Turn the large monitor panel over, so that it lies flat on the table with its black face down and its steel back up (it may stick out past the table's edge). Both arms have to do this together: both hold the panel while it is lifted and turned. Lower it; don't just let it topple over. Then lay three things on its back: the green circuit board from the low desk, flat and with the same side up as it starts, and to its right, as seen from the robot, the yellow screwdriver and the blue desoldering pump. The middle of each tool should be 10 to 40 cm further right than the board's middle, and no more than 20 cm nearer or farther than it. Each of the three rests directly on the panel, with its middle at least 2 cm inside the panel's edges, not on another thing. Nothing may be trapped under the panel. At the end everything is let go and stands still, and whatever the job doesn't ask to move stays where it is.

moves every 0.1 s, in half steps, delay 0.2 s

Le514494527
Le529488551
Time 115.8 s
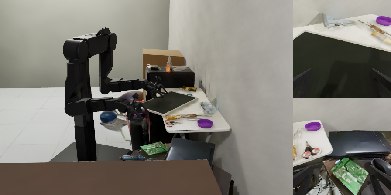C520 R501670632589533468466499406099e384671664 L536676738586539467464498407099e427671791

L499502496504504499500e541482566
L499500496e544480561
L499498492e548478555
L503492490e553476551
L500492489e561470556
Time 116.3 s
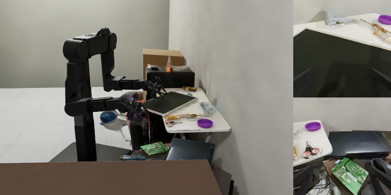C520 R501670632589533468466499406099e384671664 L535678740586541468467497406099e434668802

Le565464561
L496504501e567460561
L499504503e571456555
L500504504e574454551
L496506508e576450549
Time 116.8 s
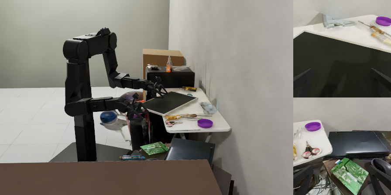C520 R501670632589533468466499406099e384671664 L536676738586539466464497407099e445662811

L496508508e578448544
L496508508e578446537
L499506509
L498508511
L499510513
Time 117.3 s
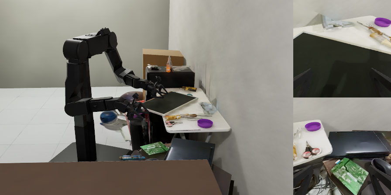C520 R501670632589533468466499406099e384671664 L536676737585538465463497407099e459654819

L497510510
L503502508
hold
hold
hold
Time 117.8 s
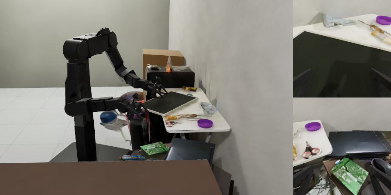C520 R501670632589533468466499406099e384671663 L536677738585540466464498407099e462652820

Re493494470
Re491486441
R501500502496496501500e488480421
Re492478422
R502500506e498474420
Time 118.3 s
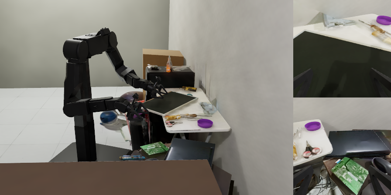C520 R500671632588534467465500406099e383670658 L536677738586540467465498407099e462651820

R503496501e504470411
R500496496e507464408
Re508460407
R496506501e512458410
R494506500e516454411
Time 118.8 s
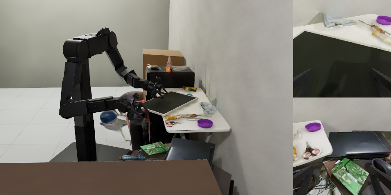C520 R501670632589533468466500406099e383665642 L536677738586540467465498407099e462651821

R494506496e521450413
R493506494e526448414
R493508494e532446418
R492508496e535442421
R492508495e527454441
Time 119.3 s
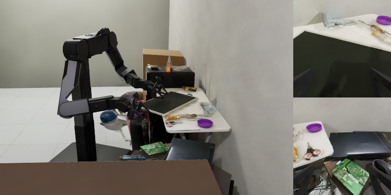C520 R502669633589532468466500406099e387657627 L536677738586540467465498407099e462651821

R491506493
R490510491
R493508494
R497502492
R500500494
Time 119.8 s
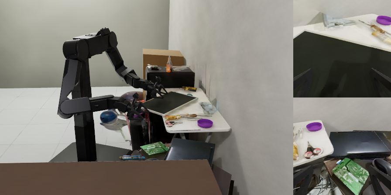C520 R501670633589533468466500406099e390651619 L536677738586540467465498407099e462651821

hold
hold
hold
R493506528486496503500 L489498506487500505500
R487512556472494504500 L479496512471498508500
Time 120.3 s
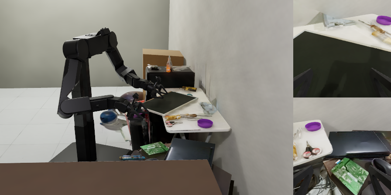C520 R501670632589533468466499406099e391650618 L536677738586540467465498407099e462651821

R490516555482492504500 L484494521481496505500
R492520558484492504495 L475508524482496509494
R489516568473492501495 L473502519472496510494
R494526566487492505500 L479504523483494506500
R494528564487494505500 L477506519481496507500
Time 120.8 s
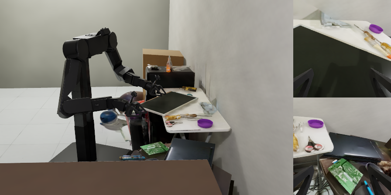C520 R498670639589526464468479407097e393650618 L533675738583537459465478409096e457651823

R489520564474496503500 L474500516470496511500
R492526560485494506500 L479506523482494509500
R493526562485494506493 L476506517481496507492
R487522562472494504493 L473498514469496509492
R491528561485494506500 L477508519482494509500
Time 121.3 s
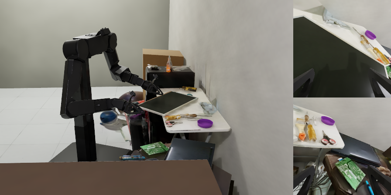C520 R495673654591521464475458413092e397655624 L528674742582533453469456416091e447651828

R489528562485494506500 L477510519482494509500
R483526568472494506500 L476500515469496509500
R484536561486494509500 L478510521482496509500
R484536566486494509494 L476514522483494511493
R480528567472494506494 L475504520472494510493
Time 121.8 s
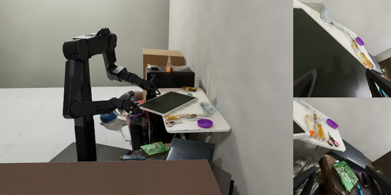C520 R493675666592514464480439423087e400659630 L524672745581526447474436428085e438651830

R485528563485494506500 L478510521482494509500
R482532566486494507500 L476514522483494511500
R481526569472494506500 L475506520470494511500
R484528559486496507500 L478516521482494509500
R481528564486494507493 L477522524483494513493
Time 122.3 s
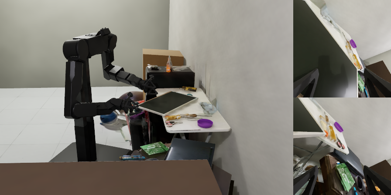C520 R490678678594508466485423438081e400663637 L519669747580518443479419445078e430651831

R481524569472494506493 L477516525473494514493
R484526561484496508500 L479522525484494510500
R482526566486494507500 L477532525485494512500
R481522571474494505500 L476526526473494512500
R484522559483496506500 L479530525485494512500
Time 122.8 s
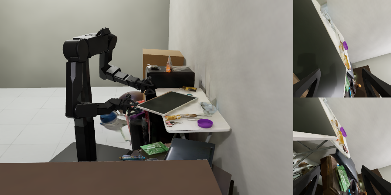C520 R487682691595505469490412454074e400666644 L515668749580511441485408463071e422650831

R480522567485494506494 L477542525486494514493
R479520572472492506494 L475530524473494512493
R482522562484494508500 L477540525486494514500
R482518566485494506500 L475558524486494514500
R483518568474494503500 L475556524475494513500
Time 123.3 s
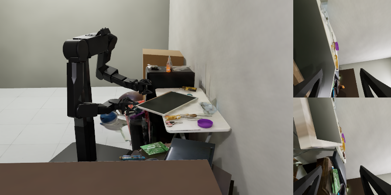C520 R484686704596502473495403475068e401668650 L510669752581502441491401485065e416651830

R483518564484494504500 L477566524485494516500
R485514552491496505493 L482570520498496511495
R485512540489498504493 L488562513498498507495
R487510539492498503500 L491564510501496508500
R489508538495498504500 L494554507500496506500
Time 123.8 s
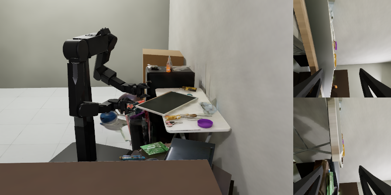C520 R482688714597500477498400492062e402670656 L507677755582497442496400499061e412652827

R490506536494498502500 L496540501
R490504531 L498534501
R490508529497498503500e484506527 L496532501
R489506528e482506526 L493530498
R489508523500500504500 L495530498500500504500
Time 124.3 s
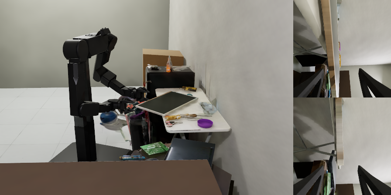C520 R481689718598498478498400499060e403671659 L507685757582498443498400500060e411654825

R496504523496500501500 L495532498
R497500520 L496524500
R496500518 L496518500
R497500516 L495514498
R497500514 L495514498
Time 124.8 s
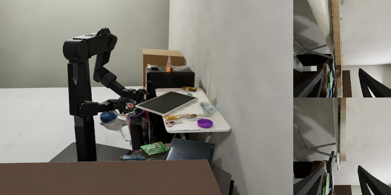C520 R480690721598499479499400502060e401671661 L507688757582499443499400500060e412655824

R497500514 L495514498
R497500514 L496508500
R496500512 L498504501
R496502508
R499500503
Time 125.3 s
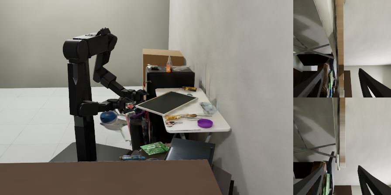C520 R480690722598499479499400501060e401671662 L506689757582500443500400500060e411655823

hold
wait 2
R526500495 L520500486500500500495
R547500489 L537500474500500500495
R548498486 L541494472
R549492484499500498492 L532494477
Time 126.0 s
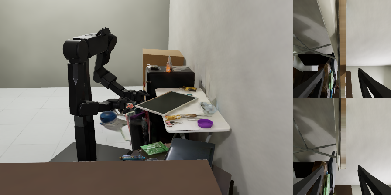C520 R481691723598500479501400501060e401671663 L508690756582501443501400500057e412656822

R542496487499500498492 L524504483
R538496488 L521502482
R534496489 L520498484
R531496491 L517498487
R523496492 L510502492
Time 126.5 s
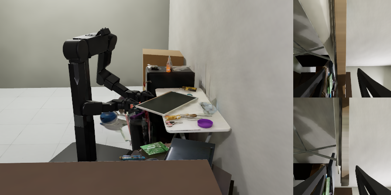C520 R489691721598500479501400501052e406671663 L515689751582499443500400501055e418660818

R521496492 L508500493500500500494
R524496491 L510500492500500500494
R528494490 L515498488
R528492490 L517498487
R521494492 L510498492
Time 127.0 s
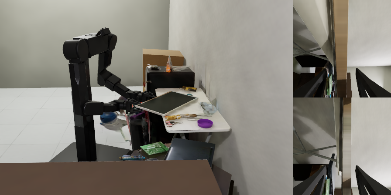C520 R492691720598500479501400502052e408671664 L518690749582500443500400501050e420661817

R515496494 L503500497
R513496495
R513494495
R513494495
R509494497500500500460 L500500500500500500460
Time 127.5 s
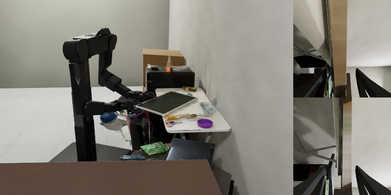C520 R494691720598500479501400502052e410670664 L519689748582499443500400501050e422661816

R504498499500500500460 L500500500500500500460
R502498499502500499464 L500500500500500500465
R502500499498500501483 L500496500499500498483
R502500499498500501484 L502496499499500498483
R502500499500500500483 L500496500499500498483
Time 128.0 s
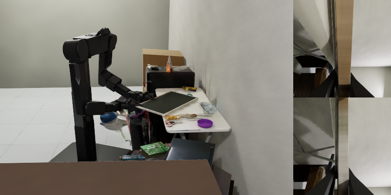C520 R495690719598500479500400500018e411670663 L519690748582501443501400500018e422661816

hold
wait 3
R502486495501498497490 L501478497501498497490
R503470490503496497490 L500458496505496496490
R506460476513490489490 L494430485512490487490
R508452469522482479490 L488408474520488478490
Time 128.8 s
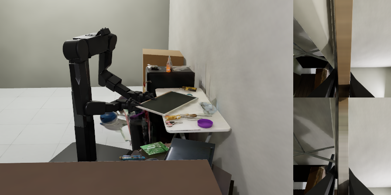C520 R496690719598501479501400500018e411670662 L520690748583502445501400499018e422661816

R509458473516488481490 L491414476508494480490
R514454476518488480490 L493410475509494479490
R521454471526484478490 L495398474520488473490
R519458476518490480490 L493410475505494479490
R519460476516490481490 L493416475506494481490
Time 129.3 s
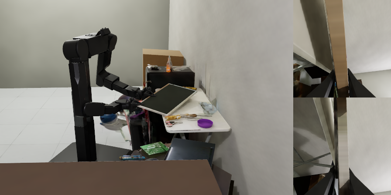C520 R497685714599494490493402484019e410669655 L519680745589504456493403478019e418662814

R526460471524484478490 L492406473520488478490
R533448473529482474490 L492388467521486475490
R535450474530482476490 L494390466521486475490
R539450477530484476490 L496392465521486475490
R539452479530484476490 L496398465521488475490
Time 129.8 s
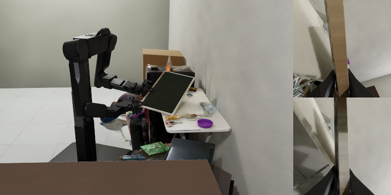C520 R501682710599484502486409461019e414666651 L518667740595502468487411455019e416664808

R540454487530484478490 L495404468521488477490
R541452496530484478490 L495406470522486479490
R541452502533484479490 L497408474522486479490
R540456504531484480490 L497416474520486480490
R537460508532486484490 L496424472522486484490
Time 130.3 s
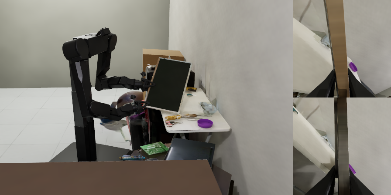C520 R507679707596473511486424436018e421664650 L518656735598499482487428432019e420669798

R536460510533486486490 L494428472524486483490
R535462513535486485490 L496436472524488485490
R533470514534488488490 L497446469525488487490
R528478513533490492490 L497460469524486491490
R521486516535488496490 L495470468525486493490
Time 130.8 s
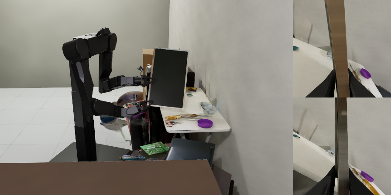C520 R514677712590460519496450413018e425665656 L518645731600494498496455411019e430672786

R516492520535488498490 L495480468528486494490
R516494520536488500490 L495484470528486496490
R513494523536488500490 L496490472528486496490
R510496522534488500490 L497494475526486497490e511500462
R511490513521494499490 L499494485515490499490e518500479
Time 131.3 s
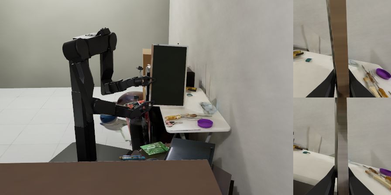C520 R516679717587455520512479403018e425666662 L517642726599492512510483402019e435673776

R511494507511498500490 L501500491506494498490
R507500506508498499490 L497506492508496497490
R505504507508500499490 L498512494508496497490
R503506509509498501490 L497514499506496500490e514498503
R502508512507498502490e515494507 L498514501506496500490e517498505
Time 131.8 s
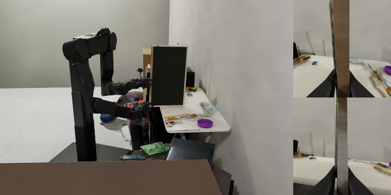C520 R516681720586452519518493402018e426666665 L517643722598490517517495401018e437673771

R503508508507498502490e515494505 L501512497508498499490
R502508510504496500490 L503516503506496500490
R501504508 L504512505
R500502506 L503510503
L503506503
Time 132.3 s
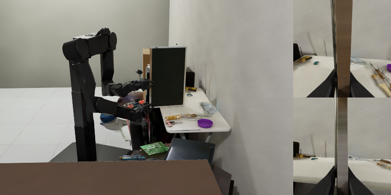C520 R517684721586452518520499402018e428666667 L516646721598489519519499402018e438672771

R500498504 L504506505
R500498504 L504506505
R499498503 L504506505
R499498503 L503506503
L503506501
R497500503 L503504501
L503504501
